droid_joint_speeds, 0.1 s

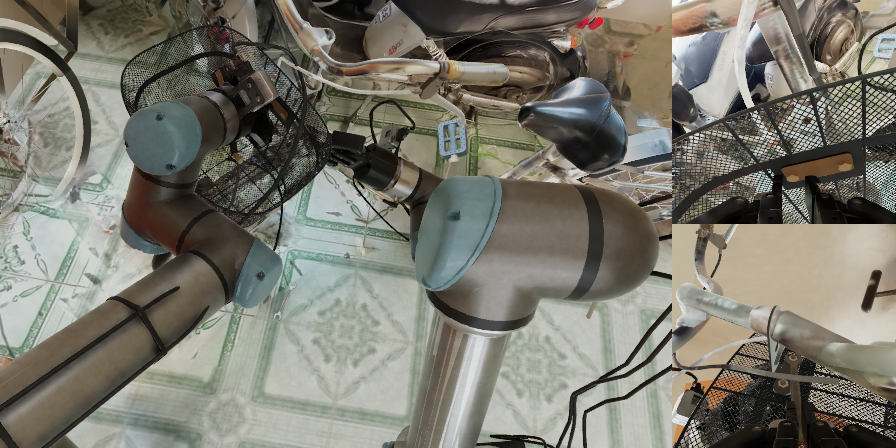R joints 81 -56 120 -145 29 -203, 575 -20 638, 20 86 48, 34 40 -85, 8. L joints 50 -88 114 -165 -75 -145, 610 59 685, 72 -27 -63, -67 -47 -57, 22. Camera 57 -24 1304, 45 -4 -89, -6 -100 2

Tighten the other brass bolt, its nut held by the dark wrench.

[0.00, 0.00, 0.00, 0.00, 0.00, 0.00, 1.00, 0.44, 0.20, -0.37, 0.50, -1.09, -0.63, 0.75]
